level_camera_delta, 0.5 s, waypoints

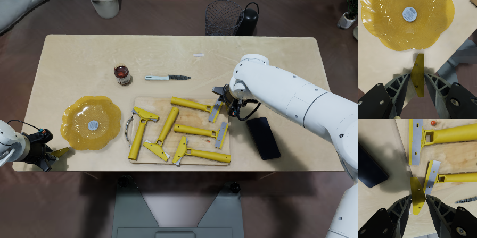R 194 767 384, -1 98 20, -97 -6 24, 29. L -409 803 193, 13 98 12, 68 0 -73, 29. Camera 851, 2 93 38, 100 -2 0

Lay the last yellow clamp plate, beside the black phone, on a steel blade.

R487504495500519503496 L500500500500500500496
